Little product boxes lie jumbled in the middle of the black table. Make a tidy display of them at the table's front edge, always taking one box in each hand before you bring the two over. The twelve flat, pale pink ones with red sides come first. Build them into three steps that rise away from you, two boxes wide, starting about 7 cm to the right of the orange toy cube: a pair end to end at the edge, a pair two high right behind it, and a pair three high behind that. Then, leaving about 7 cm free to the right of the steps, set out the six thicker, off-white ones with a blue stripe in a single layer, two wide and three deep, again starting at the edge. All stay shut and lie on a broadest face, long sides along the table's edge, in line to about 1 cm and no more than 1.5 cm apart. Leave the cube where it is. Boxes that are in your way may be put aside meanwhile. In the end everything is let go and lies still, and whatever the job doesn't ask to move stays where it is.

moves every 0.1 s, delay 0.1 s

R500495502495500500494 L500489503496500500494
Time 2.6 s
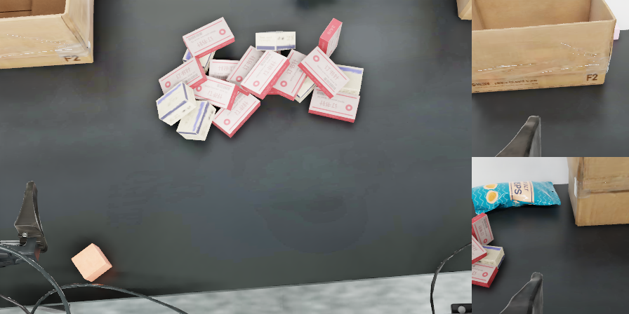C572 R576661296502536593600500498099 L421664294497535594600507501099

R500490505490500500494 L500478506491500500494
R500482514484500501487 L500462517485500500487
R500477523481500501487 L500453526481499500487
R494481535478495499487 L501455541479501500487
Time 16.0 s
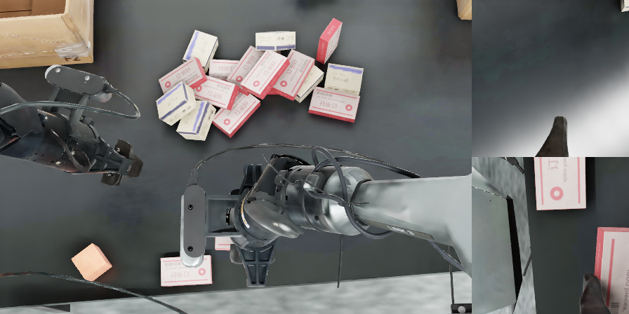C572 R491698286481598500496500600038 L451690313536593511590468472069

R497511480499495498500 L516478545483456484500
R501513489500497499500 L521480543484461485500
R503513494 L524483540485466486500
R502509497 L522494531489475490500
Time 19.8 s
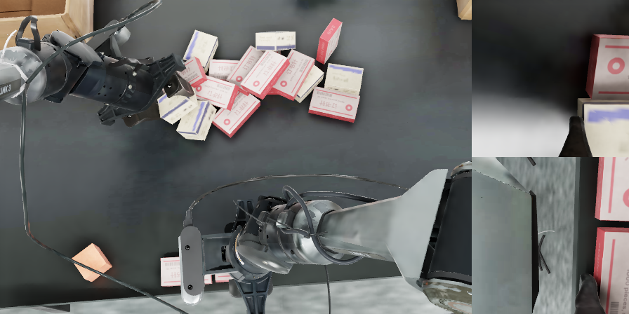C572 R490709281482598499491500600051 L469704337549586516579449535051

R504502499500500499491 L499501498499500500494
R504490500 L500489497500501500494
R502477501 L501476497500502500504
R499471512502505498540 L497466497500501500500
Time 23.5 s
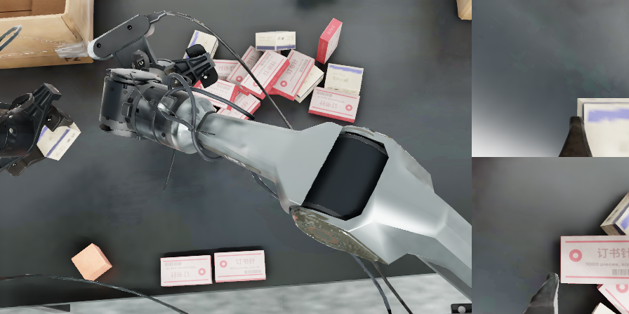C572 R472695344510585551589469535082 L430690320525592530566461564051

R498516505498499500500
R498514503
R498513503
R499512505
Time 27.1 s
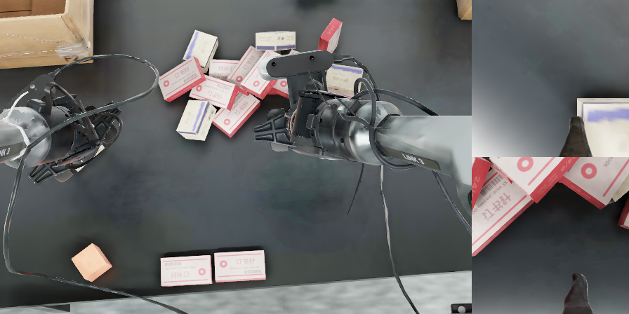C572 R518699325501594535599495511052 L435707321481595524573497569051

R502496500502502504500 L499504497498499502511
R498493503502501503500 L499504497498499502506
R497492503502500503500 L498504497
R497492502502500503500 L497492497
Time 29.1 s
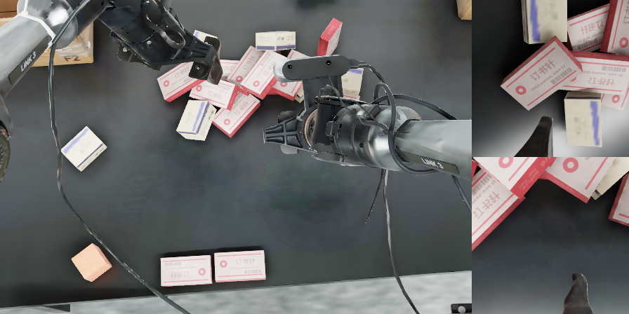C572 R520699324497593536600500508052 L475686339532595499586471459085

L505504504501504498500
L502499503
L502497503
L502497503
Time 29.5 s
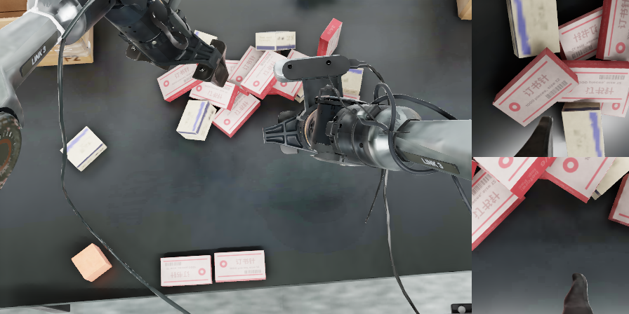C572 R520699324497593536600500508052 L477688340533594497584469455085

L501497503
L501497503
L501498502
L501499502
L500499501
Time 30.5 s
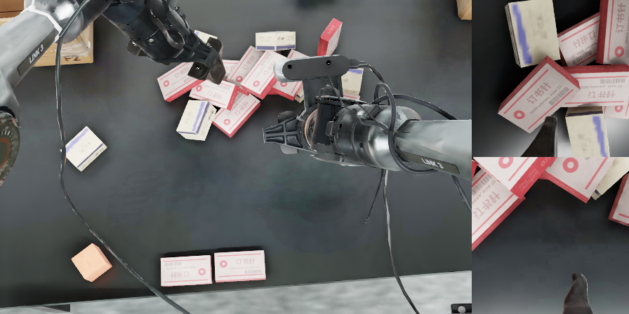C572 R520699324497593536600500508052 L476688341534594498580471448078

L479507504515531505487
L477507505517535506487
L478506506516535507487
L479506505515532507491
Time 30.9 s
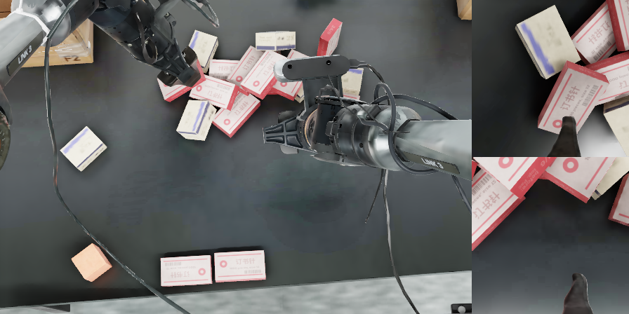C572 R520699324497593536600500508052 L470690343530595503559483421058

L482505503512525506500
L485504502509520505500
L493515499504512503500
L501526496500507502500
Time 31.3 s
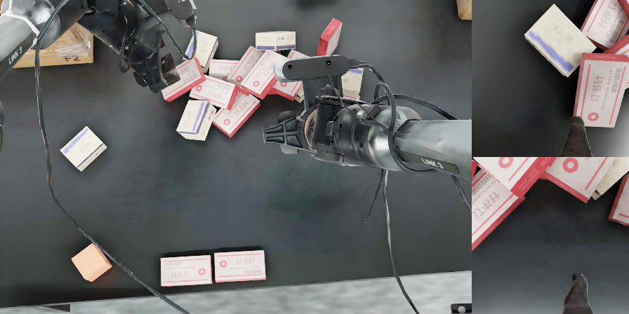C572 R520699324497593536600500508052 L465692346527596507536496407051

L504531494499503501500
L505532494
L506526494
L506521495
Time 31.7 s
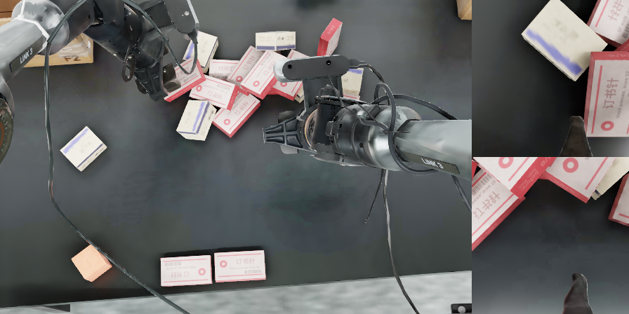C572 R520699324497593536600500508052 L465700346527596507533498406051

L505517495
L504515494
L504514496
L505514498
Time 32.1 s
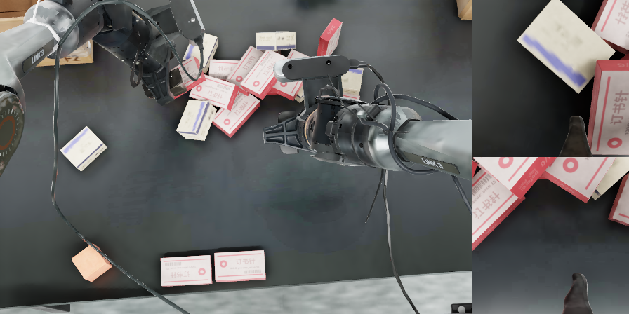C572 R520699324497593536600500508052 L467704346527596507533498406051

L505515498
L505513499
L503507500501500500500
L501502502
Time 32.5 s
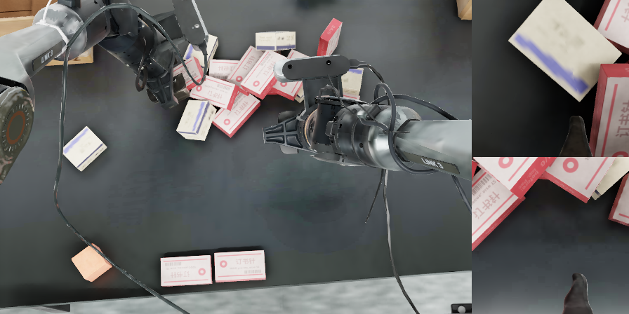C572 R520699324497593536600500508052 L467708346527596506533497406051

hold
hold
L500501499500500500495
L500501499500500500495
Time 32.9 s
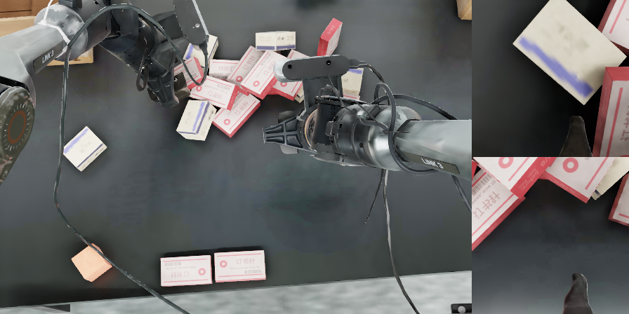C572 R520699324497593536600500508052 L467708347527596507533498406050

L500501499500500500495
hold
R496495506500494500534 L500501498500500500487
R492490511501489500534 L500501499500500500487
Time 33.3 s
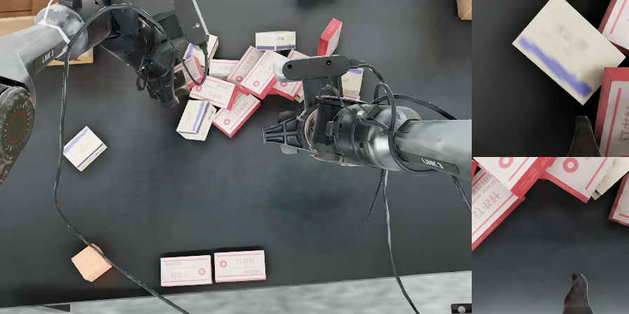C572 R520699324497593536600500509066 L467708347527596507533498406039

R486483519502478500520 L500501498500500500487
R482478525503470501500 L500501498499500500487
R479474529505462501500 L500501498499500500494
R478472531507457501500 L500501498499500500494
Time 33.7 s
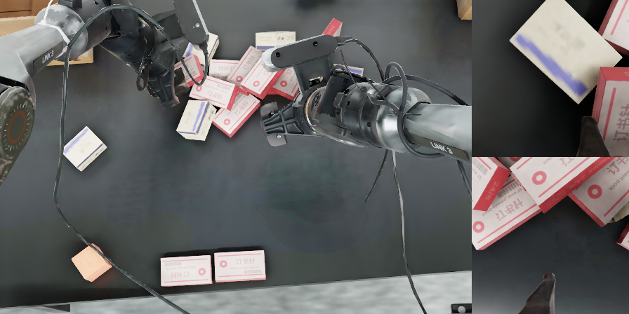C572 R516694331487593534593499537085 L467708347527596508533498406038

R480477527507458501500 L499489498500500501494
R481481524506460500500 L498477497500501501504
R484485520506469500500 L497467496
R486488516505475500500 L497461495499500500500
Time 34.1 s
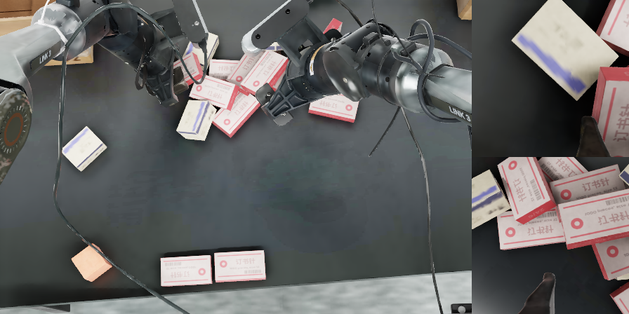C572 R511687340472591532572497570085 L467705347527596508533499405038

R488504509502485500500 L486474477499504507500
R488519505501492501500 L475488460499507515500
R488524505500497501500 L465501444498512523500
R488522508 L462508438497515527500
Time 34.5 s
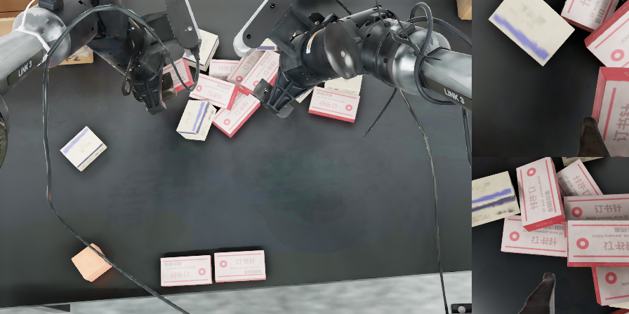C572 R507690344467590529559495581085 L461698335516599504526499403038

R489517507 L463507443497515526500
R489512507 L465505450497514523500
R489509507 L471502462498511517500
R490507506 L477500471499508513500
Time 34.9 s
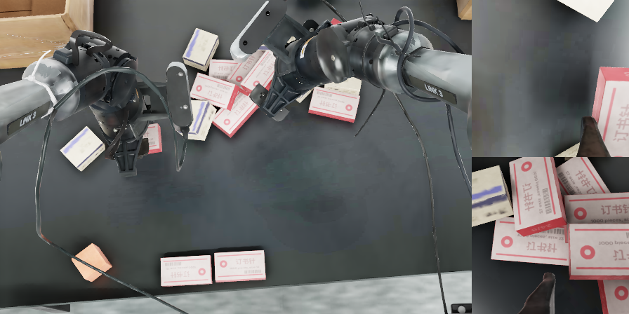C572 R506695345468590529559495580085 L451701316490600498509499400038

R489508506 L486498485500504508500
R489509506 L493497495501502504500
R488509506 L496496500
R489509506 L497496501
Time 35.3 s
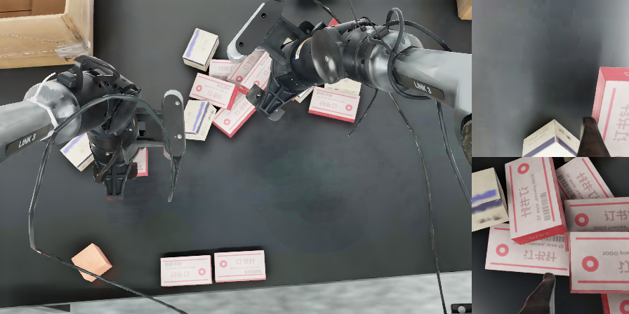C572 R505699346468590529559495580085 L448701312485599498506499400038

R493503505502499501500 L498497501
R497499505 L498497502
R497497504 L498497501
R496497502 L499498500
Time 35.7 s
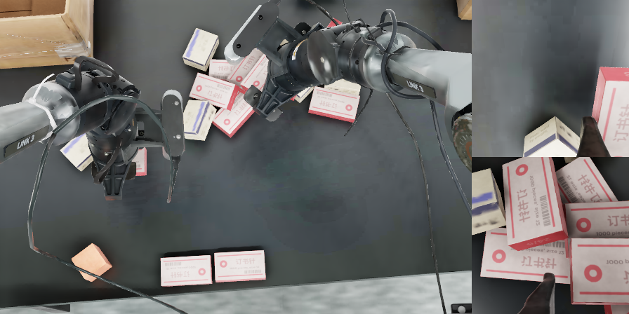C572 R504700347467590530559495581085 L448701313485599498506499400038

R496497502502500501494
R496498502502500501494
R496498502501500501491
R496498501501500501494
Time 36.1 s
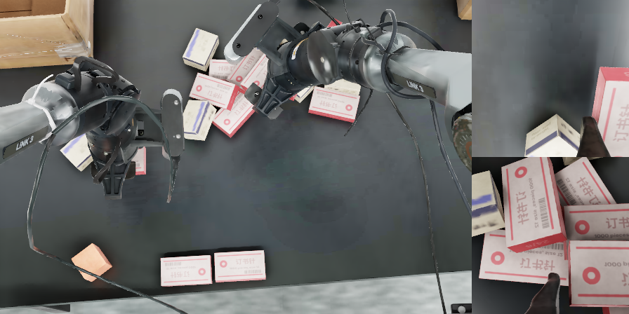C572 R504700347467589531559494581077 L448700313484599499506500400038

R497498500501500501487
R497499500501500501487
R498499501500500501487
R499500500500500500487
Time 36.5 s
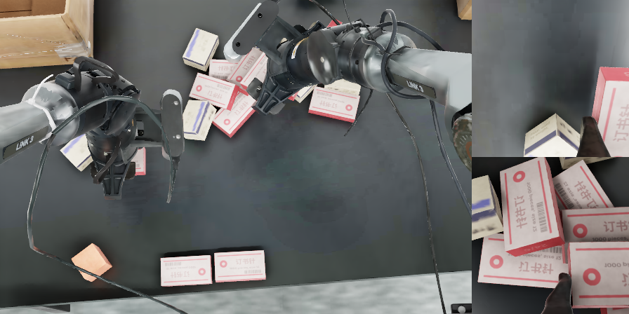C572 R504699348467589531559494580068 L448700313484599499506500400038

R500500500500499500494
R500500500500499500494
R499487501501499500494
R499475501501498500504
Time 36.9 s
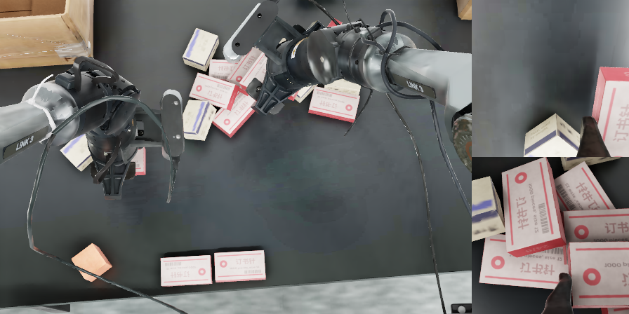C572 R503699348466589531559494581068 L448700313484599499506500400038

R500469500
R501468499500500499500
R502473499499501499500
R502478498498502499500
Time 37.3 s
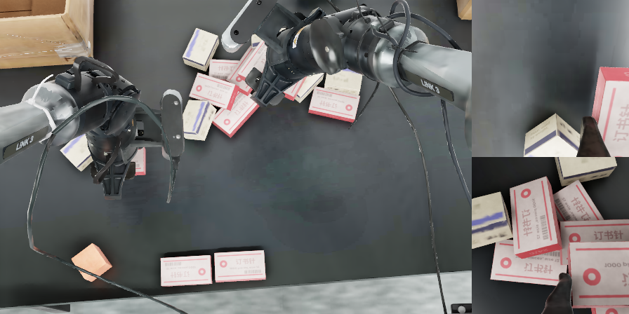C572 R503689348466588532558493581068 L448700313484599499506500400038

R501486498
R501492499
R501497500
R500498501
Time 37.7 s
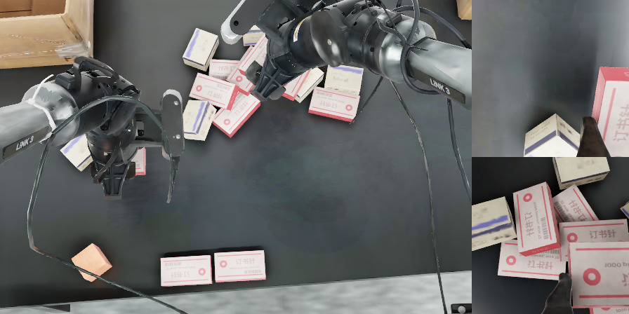C572 R504686347466589531559495580068 L448700313484599499506500400038

R500497501
R500497501
hold
hold
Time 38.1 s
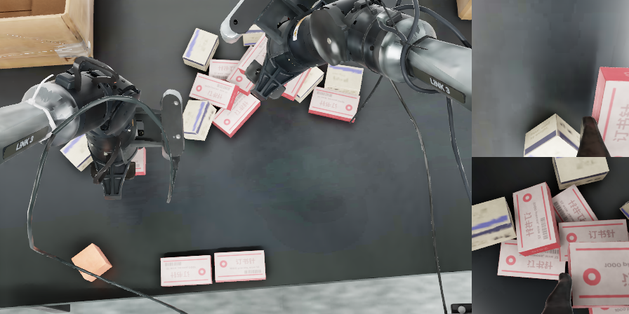C572 R504686347467589531559494580068 L448700313484599499506500400038

hold
hold
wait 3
R503504492500497501500
R505507484500494501500
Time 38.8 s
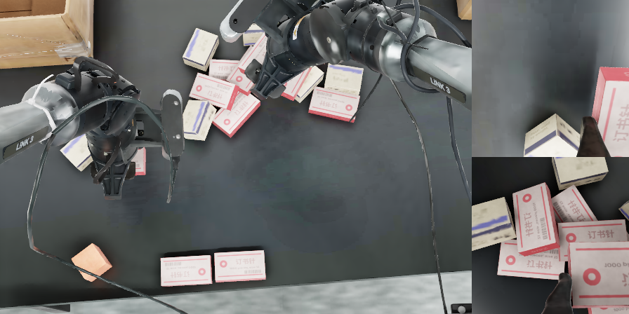C572 R504685347467589531559494581068 L448700313484599499506500400038

R509513469499487502500
R512517459499482503500
R513527459499479504500
R513535464500478505500
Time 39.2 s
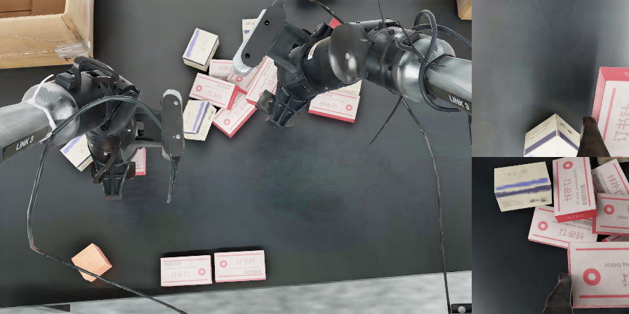C572 R506690335459589521542498591068 L448700313484599499506500400038

R509538478501482504500
R506539489501485504500
R505535496500491502500
R505530498499495501500
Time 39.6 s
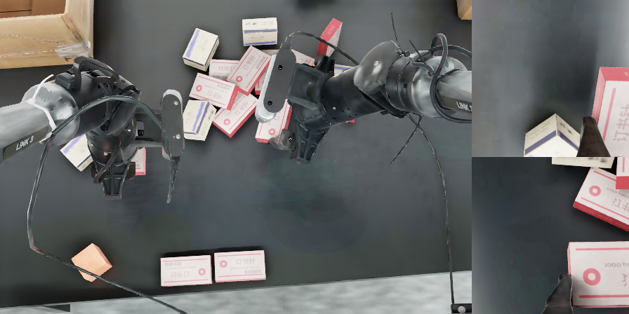C572 R507700330450586514524498597068 L448700313484599499506500400038

R505525497
R505522497
R505516496
R505512497
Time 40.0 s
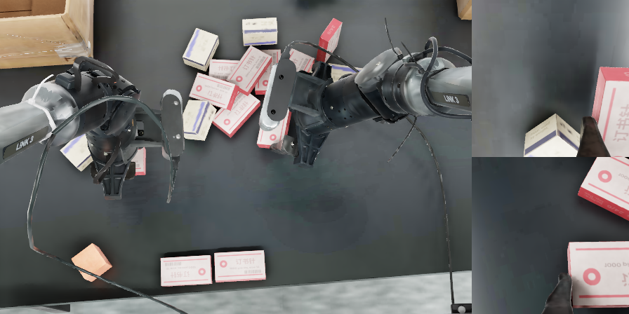C572 R506705330449585513521498598068 L448700313484599499506500400038

R506509497498502499514
R506508496498502499511
R506508496498502499506
R506508496
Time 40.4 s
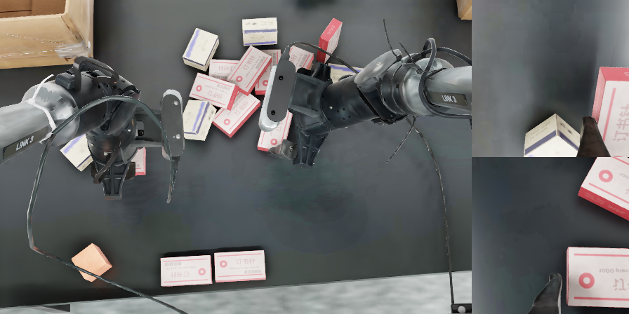C572 R506705330449585513522498598079 L448700313484599499506500400038

R503495498499500499500
R500479500501499501500
R498475498503494498500
R497476496504489495500
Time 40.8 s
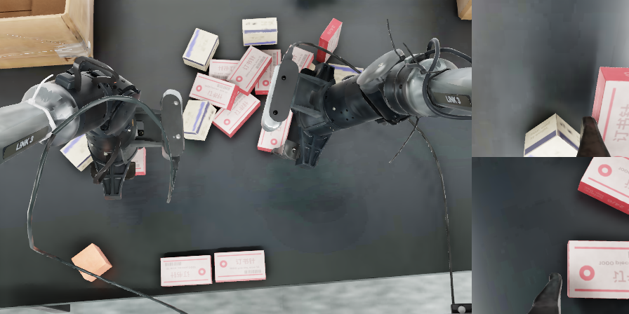C572 R508702330450586514522497598079 L448700313484599499506500400038

R498483496507480489500
R498486497510472485500
R498486498512465483494
R498484499512461482494
